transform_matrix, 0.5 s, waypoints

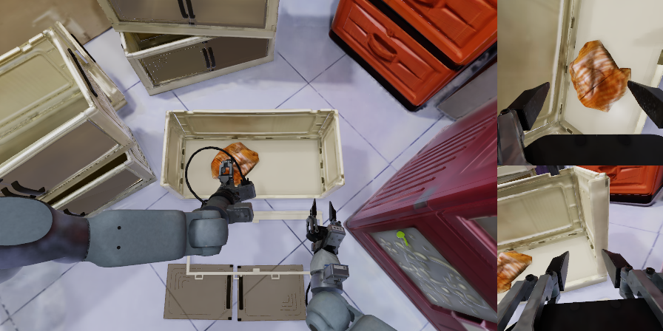R 471 -232 162, 93 -2 -37, -7 -99 -11, 45. L 549 27 129, 68 -11 -73, -73 -25 -64, 96. Camera 323 -36 1016, 27 3 -96, 9 -100 0
right matrix: 0.369 -0.069 0.927 0.471 -0.131 -0.991 -0.021 -0.232 0.920 -0.113 -0.374 0.162; gripper: 0.045
left matrix: 0.112 -0.728 0.677 0.549 -0.960 -0.255 -0.114 0.027 0.256 -0.637 -0.727 0.129; gripper: 0.096

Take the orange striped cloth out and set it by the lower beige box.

right matrix: 0.260 0.051 0.964 0.473 0.018 -0.999 0.048 -0.264 0.965 0.005 -0.260 0.165; gripper: 0.046
left matrix: 0.017 -0.732 0.681 0.559 -0.981 -0.145 -0.131 0.019 0.195 -0.666 -0.720 0.107; gripper: 0.100
